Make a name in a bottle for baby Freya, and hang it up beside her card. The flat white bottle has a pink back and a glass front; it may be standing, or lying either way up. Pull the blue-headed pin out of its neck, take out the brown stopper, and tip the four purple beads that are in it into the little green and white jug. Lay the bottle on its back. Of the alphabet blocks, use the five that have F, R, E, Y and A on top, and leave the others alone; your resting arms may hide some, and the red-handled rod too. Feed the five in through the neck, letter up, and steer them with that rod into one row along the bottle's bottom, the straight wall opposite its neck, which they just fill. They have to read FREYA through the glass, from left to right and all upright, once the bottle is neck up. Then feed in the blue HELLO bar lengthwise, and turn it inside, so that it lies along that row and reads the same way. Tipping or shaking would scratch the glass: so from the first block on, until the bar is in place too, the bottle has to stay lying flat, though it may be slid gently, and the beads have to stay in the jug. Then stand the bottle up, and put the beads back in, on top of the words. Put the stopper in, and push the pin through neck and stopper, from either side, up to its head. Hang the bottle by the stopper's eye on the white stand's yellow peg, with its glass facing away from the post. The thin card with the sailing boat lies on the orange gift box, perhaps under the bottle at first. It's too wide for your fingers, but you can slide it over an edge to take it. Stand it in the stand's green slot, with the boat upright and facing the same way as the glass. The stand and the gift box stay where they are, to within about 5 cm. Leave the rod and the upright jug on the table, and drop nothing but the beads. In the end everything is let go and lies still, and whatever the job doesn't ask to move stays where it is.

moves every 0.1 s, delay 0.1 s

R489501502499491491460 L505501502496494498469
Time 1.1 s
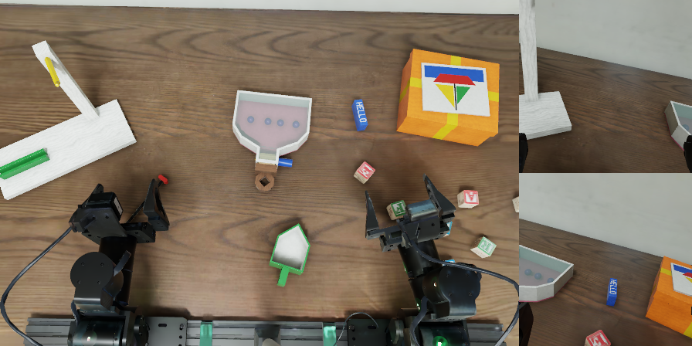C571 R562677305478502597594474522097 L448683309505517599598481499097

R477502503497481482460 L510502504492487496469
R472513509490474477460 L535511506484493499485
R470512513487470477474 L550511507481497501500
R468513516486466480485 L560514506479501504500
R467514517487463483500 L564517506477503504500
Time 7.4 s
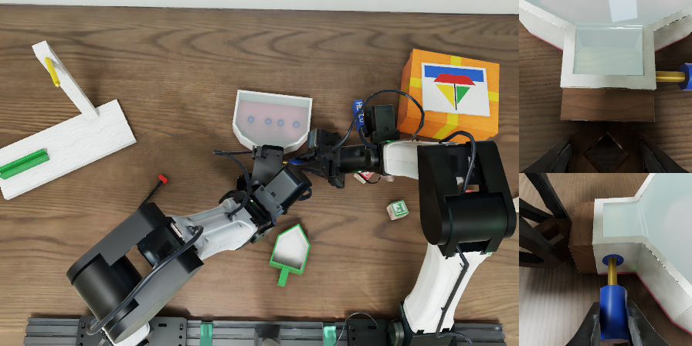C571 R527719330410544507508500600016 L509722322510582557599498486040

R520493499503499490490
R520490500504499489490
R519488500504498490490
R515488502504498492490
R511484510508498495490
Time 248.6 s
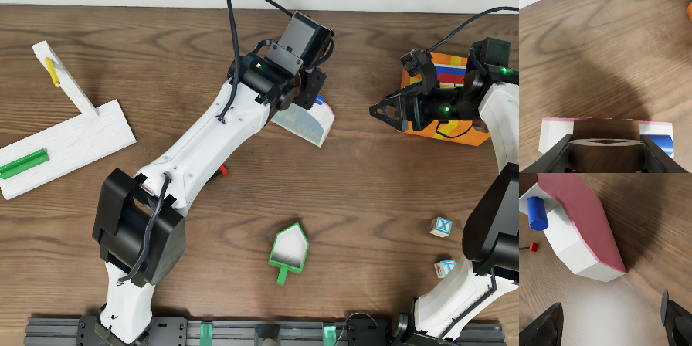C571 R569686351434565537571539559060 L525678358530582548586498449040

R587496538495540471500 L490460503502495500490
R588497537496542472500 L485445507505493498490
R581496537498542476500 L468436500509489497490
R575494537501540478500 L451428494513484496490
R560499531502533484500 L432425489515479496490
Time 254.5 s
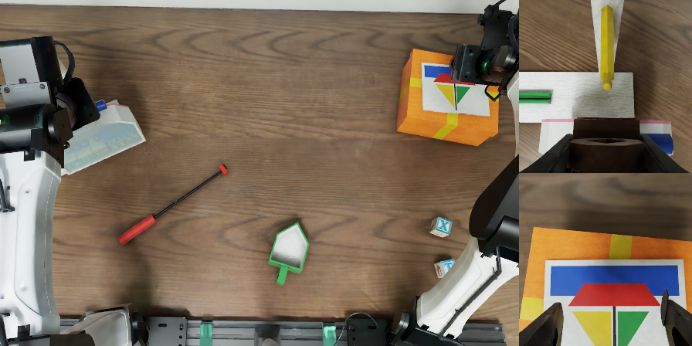C571 R609688372503580560600499497060 L425662336477581554590497542040

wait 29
L499500501
L498500502
L497500506
L496500510
L494499513
L492495515
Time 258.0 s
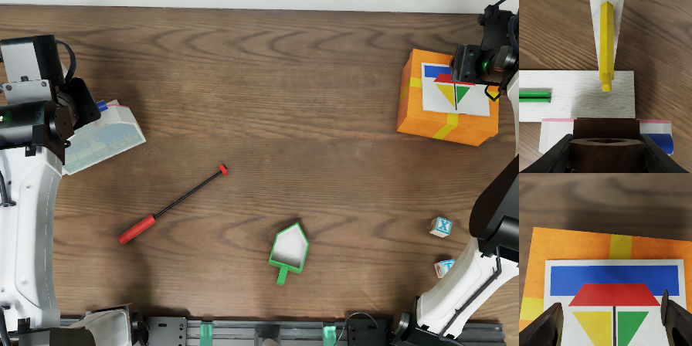C571 R609688372503580560600499497060 L425664337477582552590498543040

L492491513
L494490511
L496491508
L497492506
L497493505
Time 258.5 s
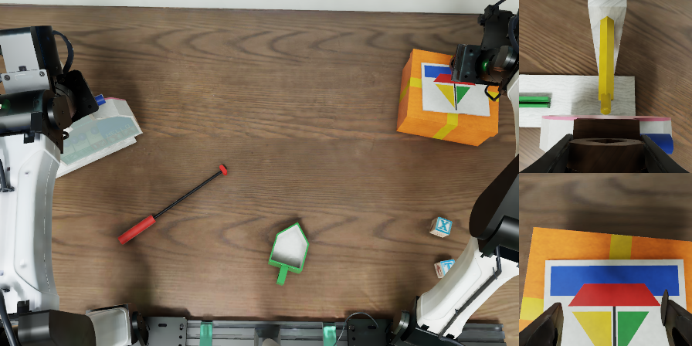C571 R609688372503580560600499497060 L423664339477582552590498544040

L497494505
L497494505
L498494505
L500496503
L501498502
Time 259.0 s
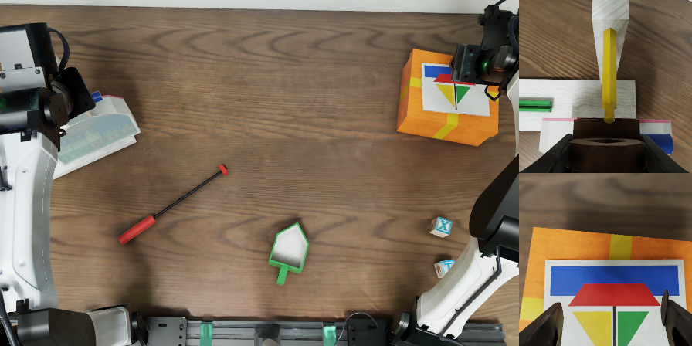C571 R609688372503580560600499497060 L422662340476581554590498543040

hold
hold
hold
hold
hold
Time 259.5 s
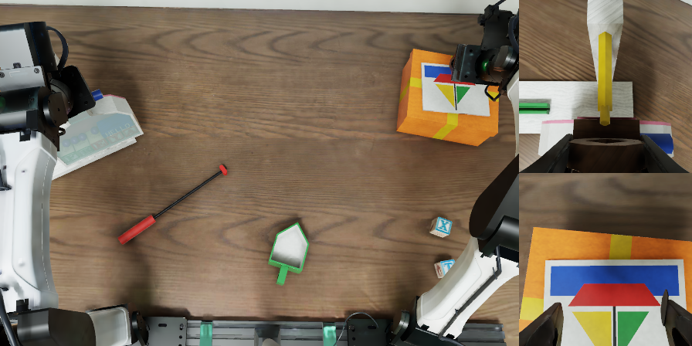C571 R609688372503580560600499497060 L423662341477581554591497542040

hold
hold
hold
hold
hold
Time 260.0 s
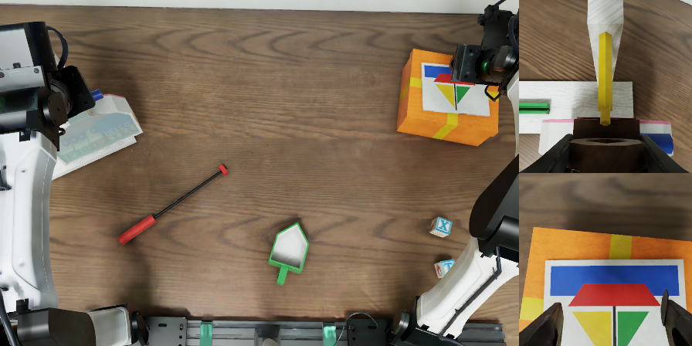C571 R609688372503580560600499497060 L423662341477581554591497542040

hold
hold
hold
hold
hold
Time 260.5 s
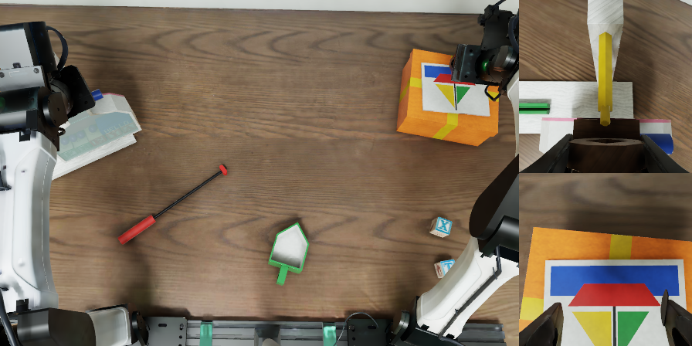C571 R609688372503580560600499497060 L423662341477581554591497542040

hold
hold
hold
hold
hold
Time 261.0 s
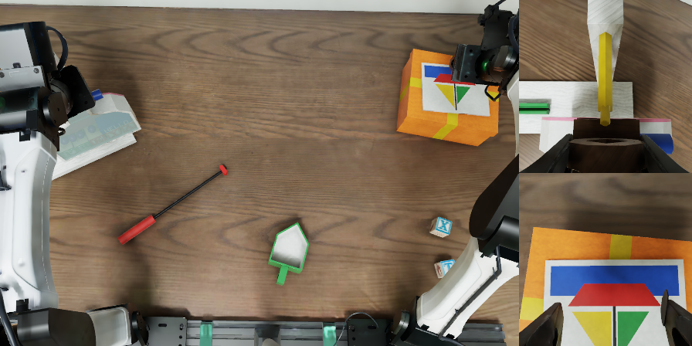C571 R609688372503580560600499497060 L423662341477581554591497542040

hold
hold
hold
hold
hold
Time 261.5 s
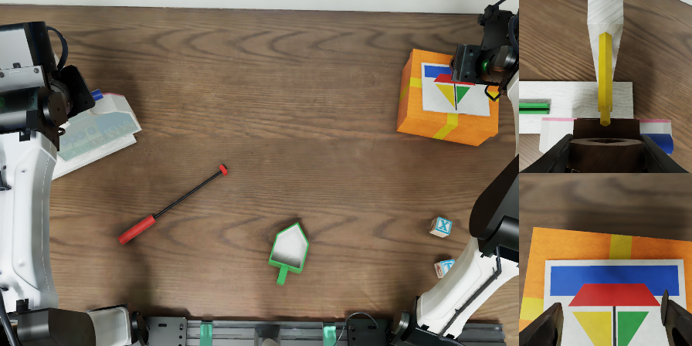C571 R609688372503580560600499497060 L423662341477581554591497542040

hold
hold
hold
hold
hold
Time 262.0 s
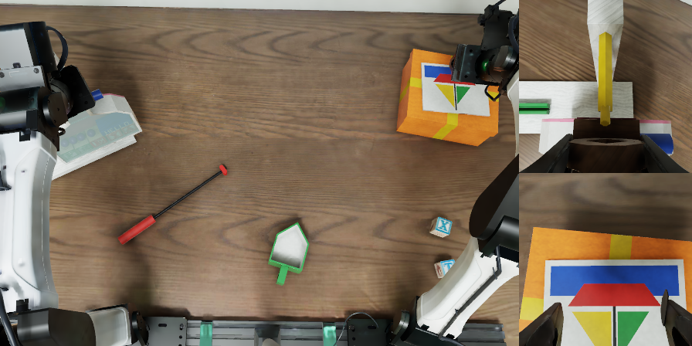C571 R609688372503580560600499497060 L423662341477581554591497542040

hold
hold
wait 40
L499501502
L498501504500499500490
L496502508
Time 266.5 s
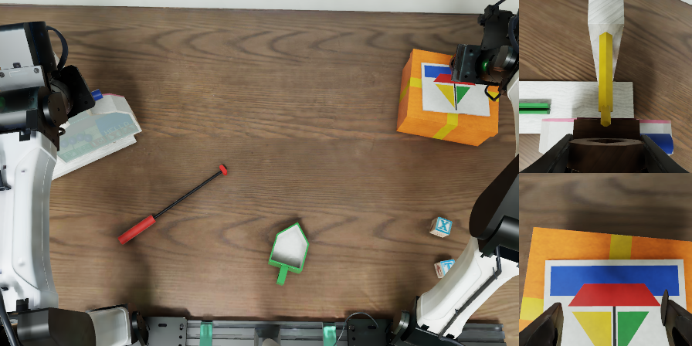C571 R609688372503580560600499497060 L423663341477581553590497542040

L493500512
L491500515
L490500516
L491501517
L491501517
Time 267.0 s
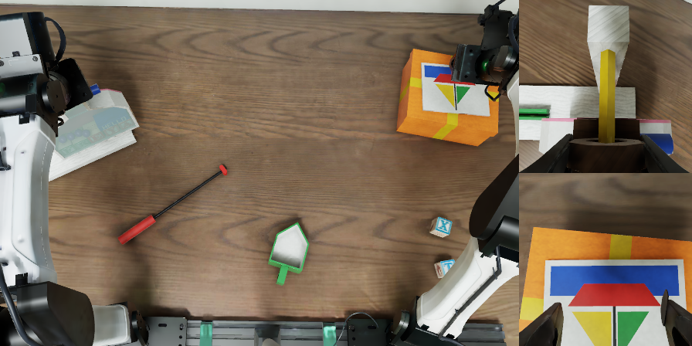C571 R609688372503580560600499497060 L420665346476582552590498544040

L493502515
L494502513
L497502509
L499502506
L500502503
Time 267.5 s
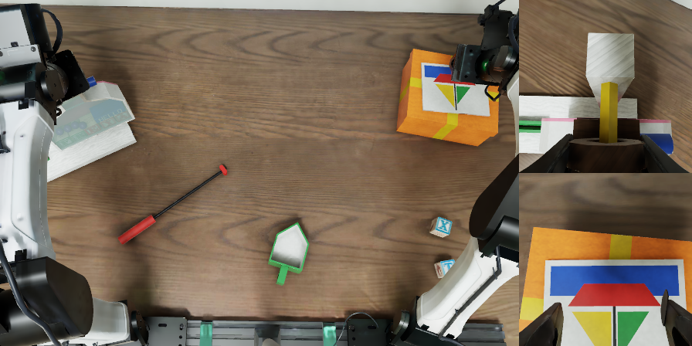C571 R609688372503580560600499497060 L417666350476581553589498545040

L500502502
L501503501
L501503501
L501503501
L501504500
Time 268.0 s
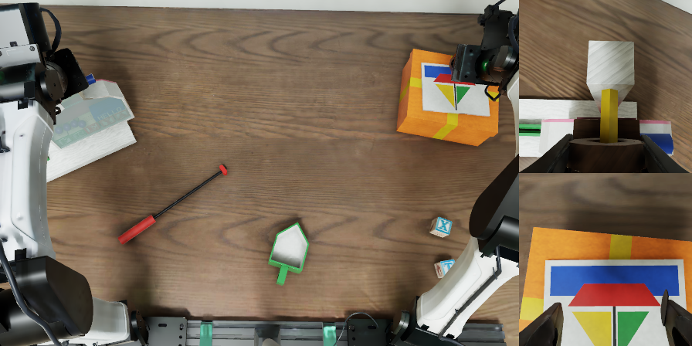C571 R609688372503580560600499497060 L417666351475581554590498544040

L502504500
L502504499
L502504499
L501504499
L501504499
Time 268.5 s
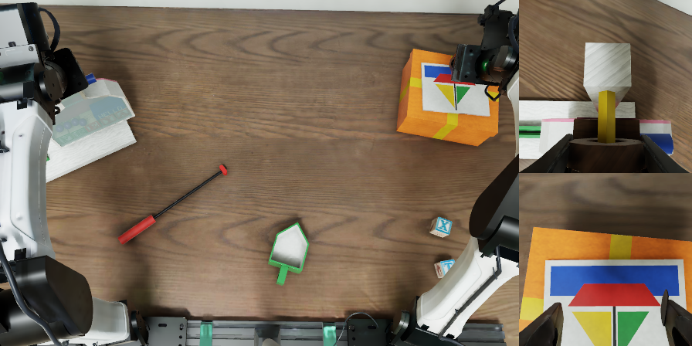C571 R609688372503580560600499497060 L417666351477581554590497543040

L500502499
hold
hold
hold
hold
hold
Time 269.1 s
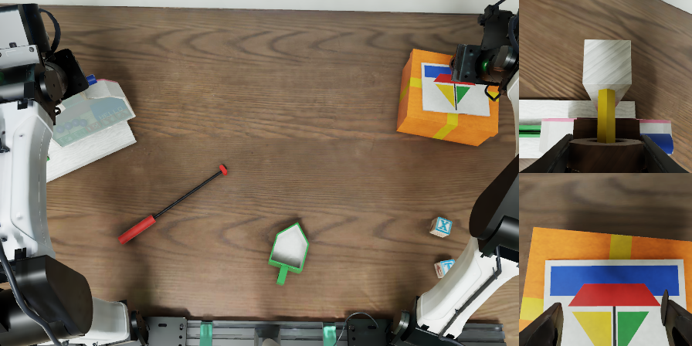C571 R609688372503580560600499497060 L417666351477581554590497543040

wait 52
R501502502 L500501500500499500540
R501503505 L500501500500499500540
R502507513 L500501500500499500533
R503510521
R504515528
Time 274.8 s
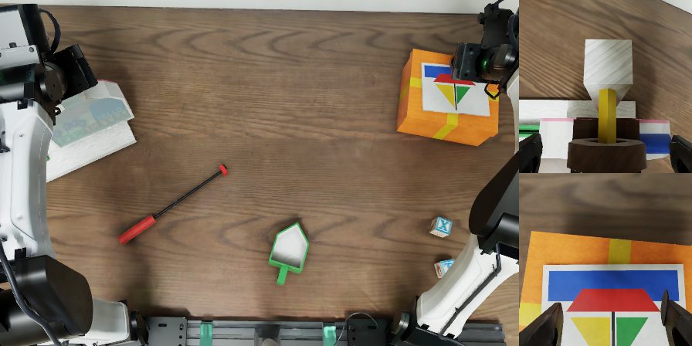C571 R610689375503580560600499497060 L417666351477581554590497543079

R504518531499501500500
R503520531 L502489495501499502500
R501520530 L503477491503498503500
R500518521 L505470485502497503500
R500516512 L509466483503498502500
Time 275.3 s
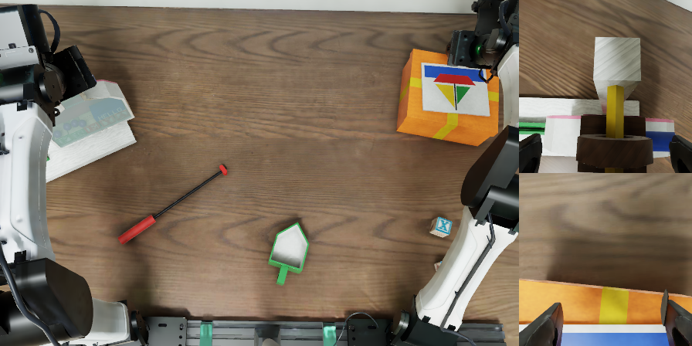C571 R613697387503580559600498497060 L417665347474581552589499546079

R499514503 L510455483504500504500
R499512500 L509446482505502507500
R498516496 L526456486506511512482
R496521492498502501500 L543472490506519517483
R497515494 L564493494504527521491
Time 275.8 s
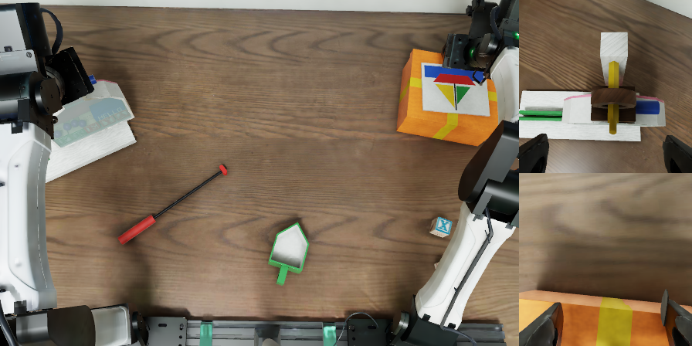C571 R613703387504580560600498496060 L426651341471575559592505539063

R498511495 L572509495501531523500
R497513492 L576515496501532525500
R497514492497501501500 L576515496502531526500
R496514492496501501500 L578518497503531527500
R496514492496501501500 L578522498502530528500
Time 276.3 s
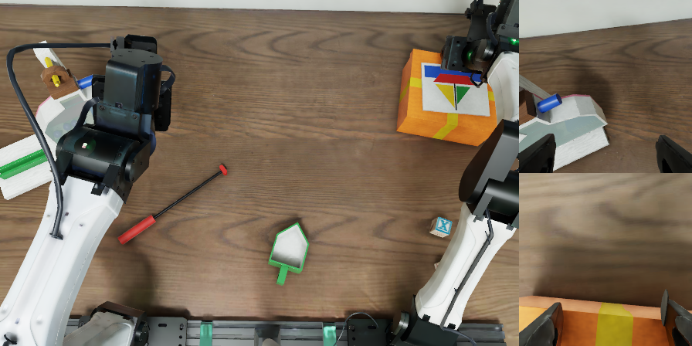C571 R613703388504578562600498496060 L461656341484563576595529496062

R496513490496501501500 L578523497504530528500
R496513489496501501500 L579522497505530527500
R496513485496501501500 L581527495505529525500
R496514482496501501500 L583529494505529524500
R495514477495500501500 L568528495504523520500
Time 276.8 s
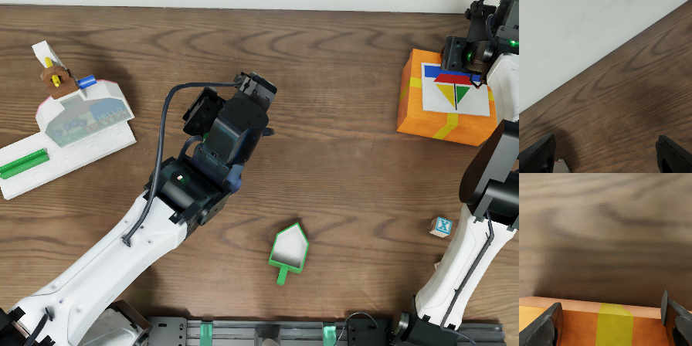C571 R613703387505577563600498495060 L498662339505549587576554465062

R495514474494500502500 L553527497503518516500
R496514472494500502500 L528520499501510512500
R495513472495500501500 L513514499499505509500
R495513471495500501500 L504509499499502506500
R496514471495500501500 L504508500499502504500
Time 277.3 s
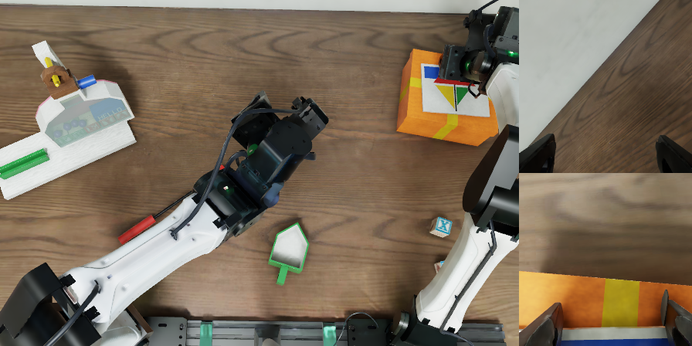C571 R611703381505578563600498495060 L510667338512546588564564457062

R497514471495500501500 L504508500499502504500
R498514470495500501500 L504508500499502503500
R499515469494500501500 L504507499499501503500
R500515469494500501500 L503505499
R500515471495500501500 L502503500
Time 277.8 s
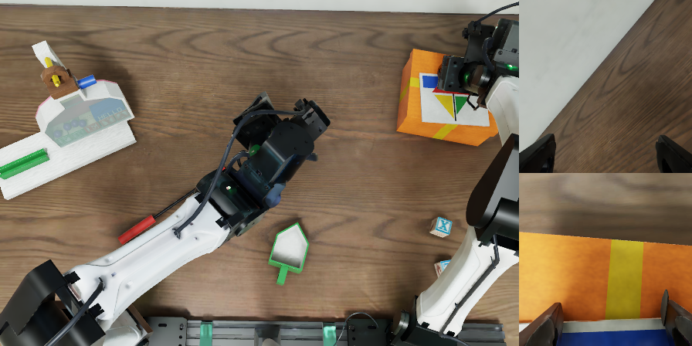C571 R610702375505577563600498495060 L511669338512547587562565456062

R500515472495500501500
R500516476494499501500
R501516478494499501500
R501516481494500501500
R501516482494500501500
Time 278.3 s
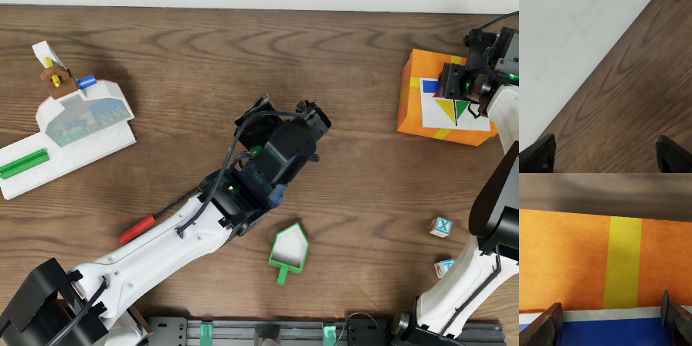C571 R609702372504577563600498496060 L511669338512547587561566456062

R501516484495500501500
R501515484495500501500
R501516484494500501500
R501516484494500501500
R501515487495500501500
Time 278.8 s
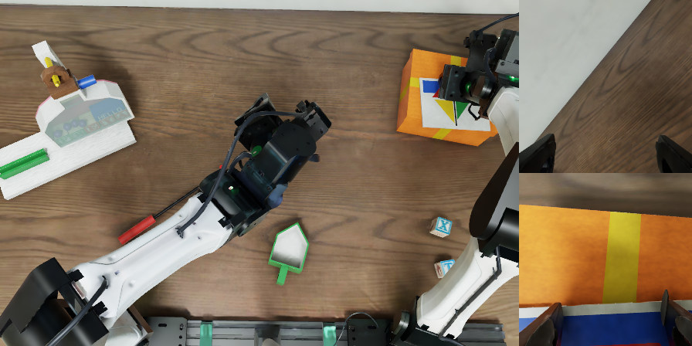C571 R609702371504577563600498496060 L511669338511548587561566456062

R501514489495500501500
R500514491496500500500
R501513493496500500500
R501513493496500500500
R500513494496500500500
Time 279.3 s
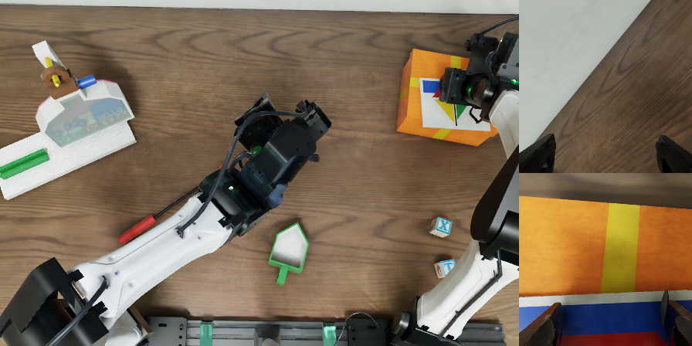C571 R610702369504577563600498496060 L511669338511548587561566456062

R501513494496501500500
R500513494496501500500
R501513494496501500500
R501513494496501500500
R500513494496501500500
R500513494496501500500
R500513494496501500500
R500513493496501500500
R500513492496501500500
R500513490496501500500
R500513488496501500500
R500513485496501500500
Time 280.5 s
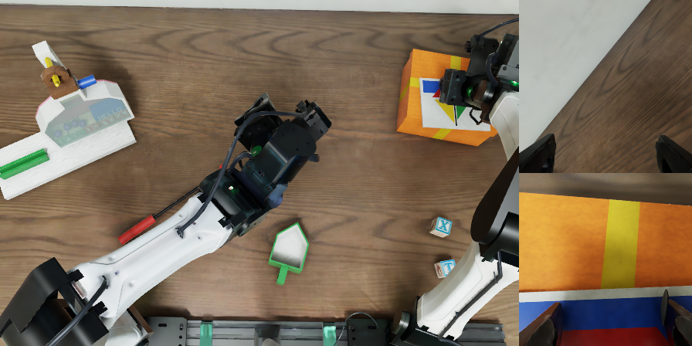C571 R609702368504577563600498496060 L511669338511548587561566456062

R500513483496501500500
R499513483496500500500
R499513485496500500500
R500513488496500500500
R500513490496500500500
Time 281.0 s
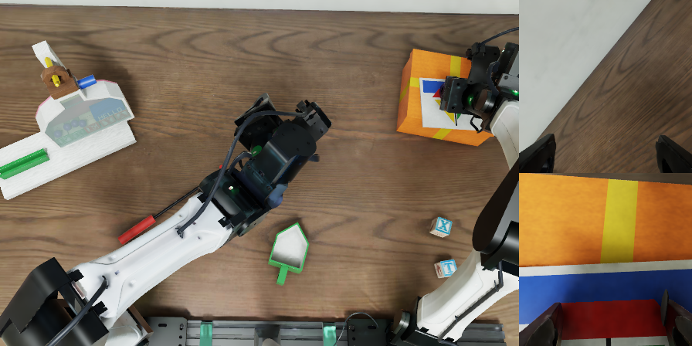C571 R609702364504577564600499496060 L511669338512547587561566456062

R500513491496500500500
R500513493496501500500
R500513494496501500500
R500513494496501500500
R500512494496501500500
R500513494496501500500
R500513494496501500500
R500513494496501500500
R500512494496501500500
R500513494496501500500
R500513494496501500500
R500513494496501500500
R500513494496501500500
R500510495496501500500
R501507497496501500500
R501500500495501500500
R501493504495501500500
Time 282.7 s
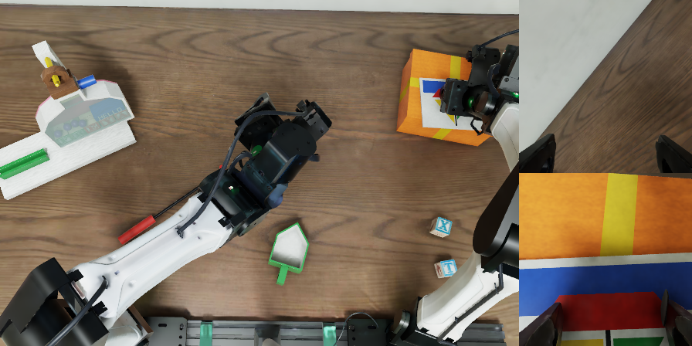C571 R609702363503579562600499496060 L511669338512547587561566456062

R502485515495500499500
R503476527496499499500
R503475540496499498500
R502475549498499497500
R500478553500498497500
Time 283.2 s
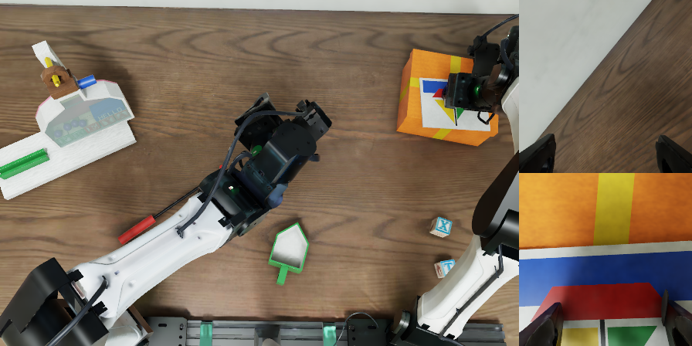C571 R611702365501590544600502496060 L511669338512547587561566456062

R497481552501497498500
R497485543504498498500
R497490533506499498500
R495495521506499498500
R495497515506499498500
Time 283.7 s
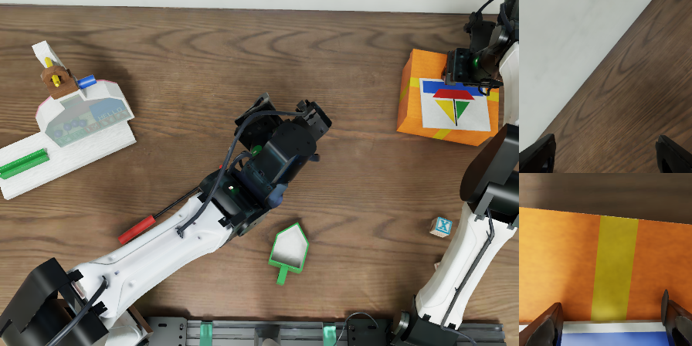C571 R612703374500592539600501498060 L511669338512547587561566456062

R494501514506499499500
R493506511504499499500
R493509509503500499500
R493513509
R493514508
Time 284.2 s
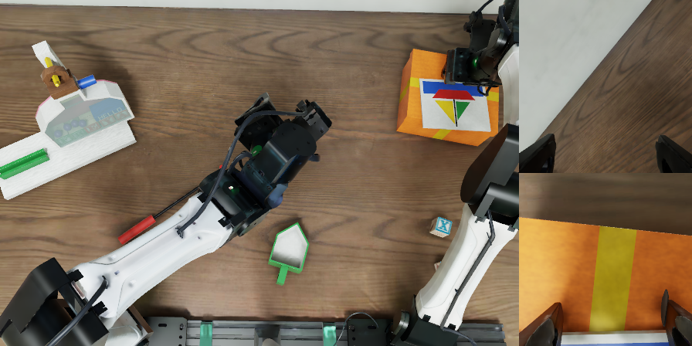C571 R612703375501590543600500498060 L511669338512547587561566456062

R493515507
R493515507
R493515507
R493515506
R493515505
R493515503
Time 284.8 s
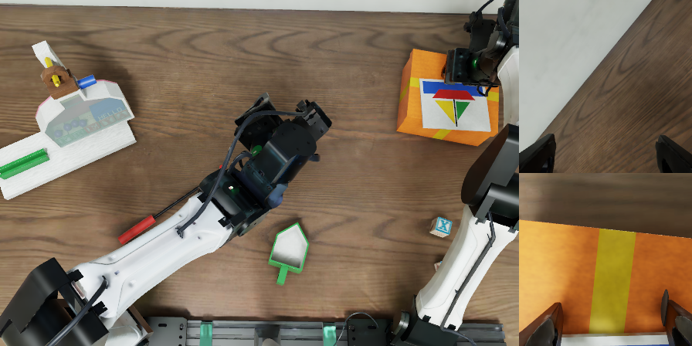C571 R612703375501590544600500498060 L511669338512547587561566456062

R492515500498500500500
R492515497497500501500
R492516493496500501500
R492515491496500501500
R492515488494500501500
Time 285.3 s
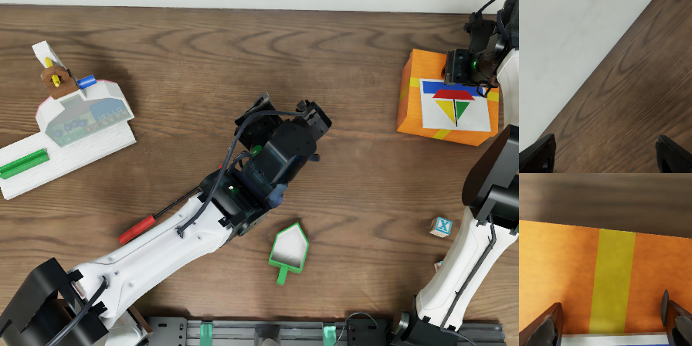C571 R612703375502589546600499498060 L511669338512547587561566456062

R492515486494500501500
R492515485494499501500
R492515484493499501500
R492515486493499501500
R492515486494499501500
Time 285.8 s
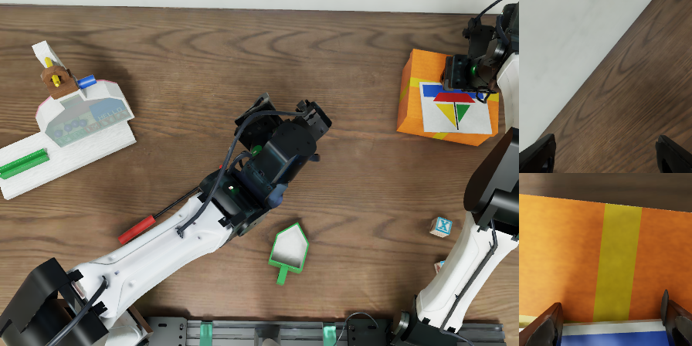C571 R611703371501590544600499498060 L511669338512547587561566456062

R493515486493499501500
R494515488494499500500
R494514490494499500500
R495515491494500500500
R495514493495500500500
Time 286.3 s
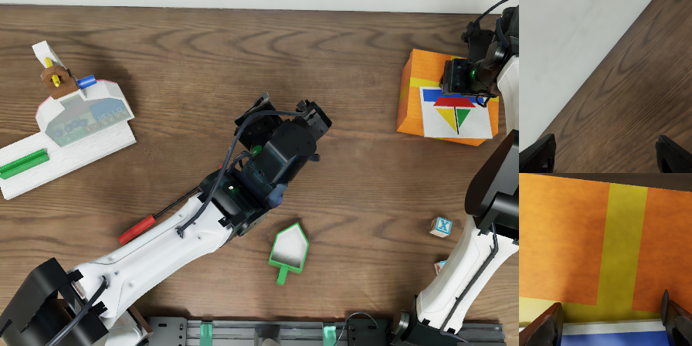C571 R610703369501591542600500499060 L511669338512547587561566456062

R495514493495500500500
R495514493495500500500
R495515494495500500500
R495514494495500500500
R496514494495500500500
R496514494495500500500
R495514494495500500500
R495514494495500500500
R496514494495500500500
R496514494495500500500
R496514495495500500500
R496516495494500501500 L515501500505504506500
R497517496493499501500 L530502501511508512500
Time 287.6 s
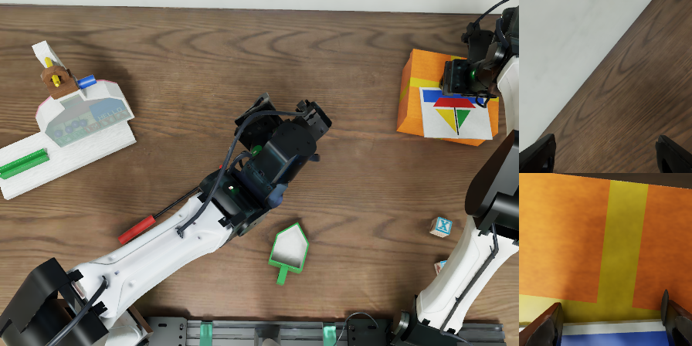C571 R610703369501591542600500499060 L512668338512546588561566457062

R498512498493500501500 L556506499516513516500
R500507502494500501500 L570512496517516519500
R501498504496500500500 L578522493517518522500
R502489507498501500500 L579526492517519522500
R506475511502504499500 L579528491518519523500
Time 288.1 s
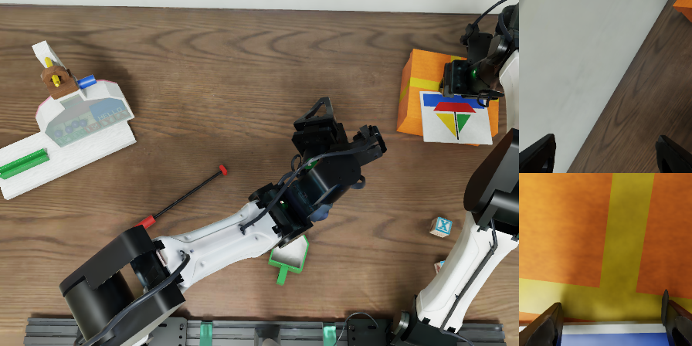C571 R609703365498595532600502499060 L543672337529526592541584464062

R510461518506506497500 L580529490518519523500
R524448502511513496500 L580529489519520523500
R537439486515520494500 L581528489520520522500
R548435466516526494500 L581529489520520521500
R552426460518528493500 L581529489519520521500
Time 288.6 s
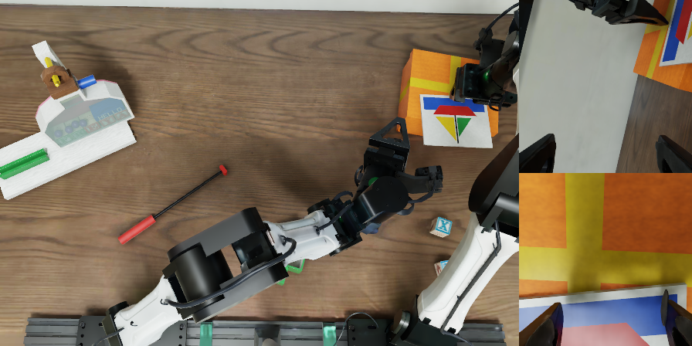C571 R617698355504596528599500485060 L575684335545511589514597481062

R551427459518529493500 L574529492516517517500
R549434458516528494500 L569527495514514513500
R547441457514527495500 L546527502509509509500
R546444455513526495500 L527529506505505507500
R541445461513523494500 L511521505502503505500
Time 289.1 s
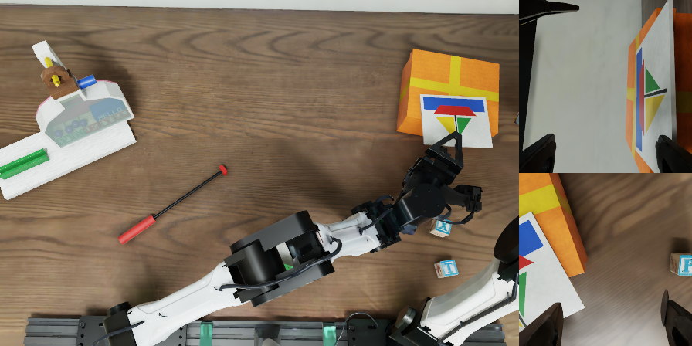C571 R637682332520593532587498451060 L599695335555505583497600496062

R537445469514520492500 L506512502501503503500
R523454486512512493500 L504505499501503501500
R511464498510507494500 L504503500
R503470506509503495500 L503505499
R502471509509502495500 L502506499
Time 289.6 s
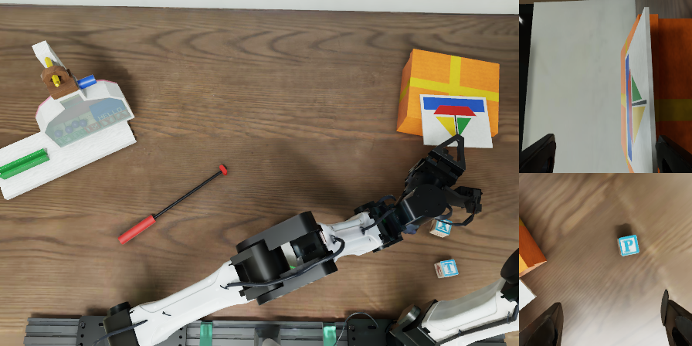C571 R646676322527591532579498438060 L600696335556505582495600497062

R502471509509502495500 L501506500
R502471509509502495500 L501505500
R502472509508502495500 L500503501
R502476509507501496500
R502483507505500497500 L499498502
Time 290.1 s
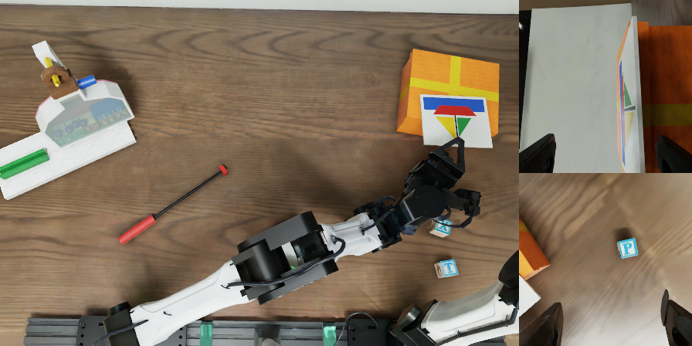C571 R646670323531588535577499436060 L601698334558506581494600497062

R501492505503500498500 L499498502
R500497503 L498498502
L499498502
L499499502
L499499502
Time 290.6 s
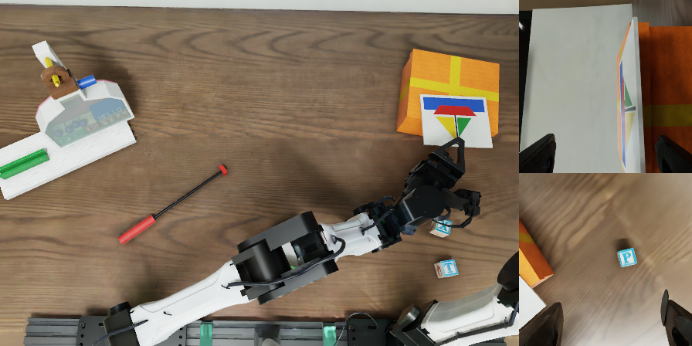C571 R647668323533587537576499435060 L601698335558505581495600497062

L499499501
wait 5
L498500501500498499500
L497501502500496498500
L502510500500498500500
L507520498499500502500
L511523501498501503500
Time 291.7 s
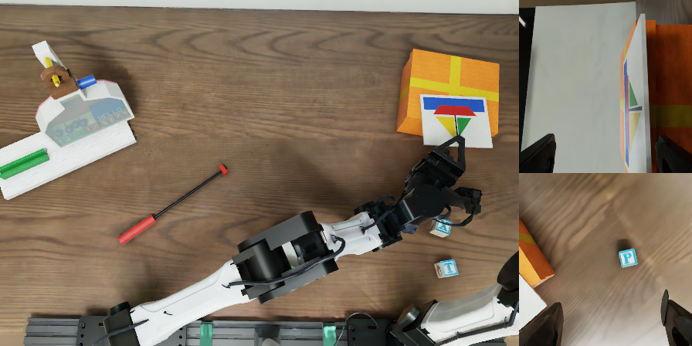C571 R647668324533587537576499436060 L602698335558504582497600498062

L514520504498502503500
L514512508
L513505511
L510504513
L508505513500500500500
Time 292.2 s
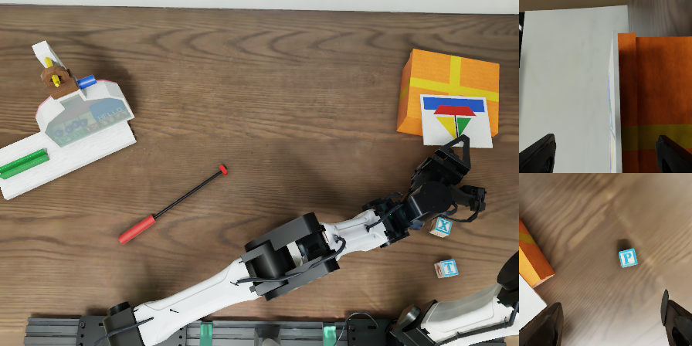C571 R647668324533587537576499436060 L607702339558505581495600497062

L506507509
L505509504
L504509501
L503507500
L502507499
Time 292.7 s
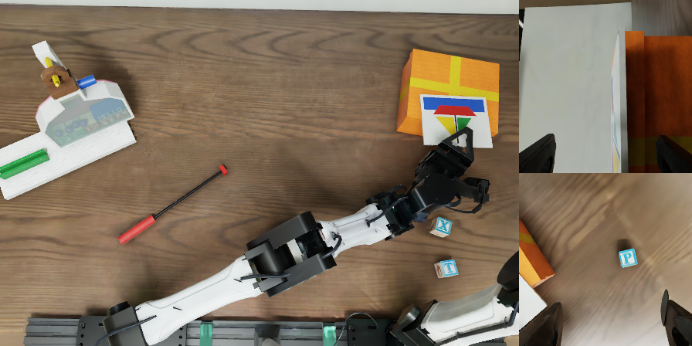C571 R647668324533587537576499436060 L608702342557504582496600498062

L501507499
L501508499
L501507499
L501506500
L500503500
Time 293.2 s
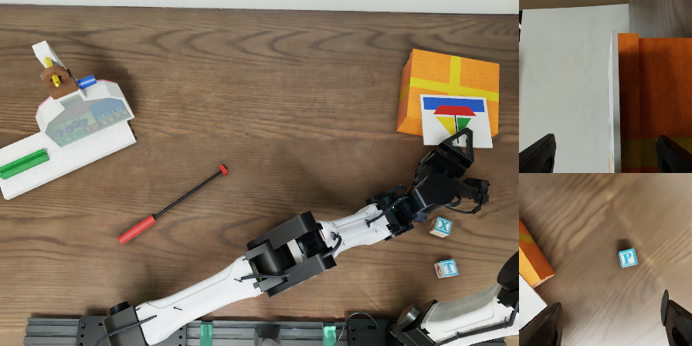C571 R647668324533587537576499436060 L609704341558506581494600497062

hold
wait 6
L500499502
L501499503
L502498504
L503499505
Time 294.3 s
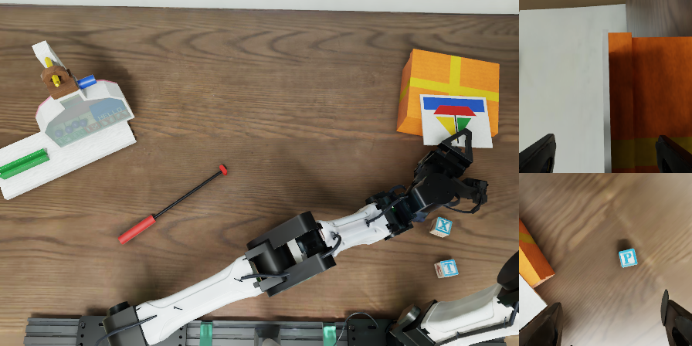C571 R647668324533587537576499436060 L609703342558506581494600497062

L502503503500500499460
L501507501499501500460
L501508500499501501460
L501507500499500501476
L501506500499500500492
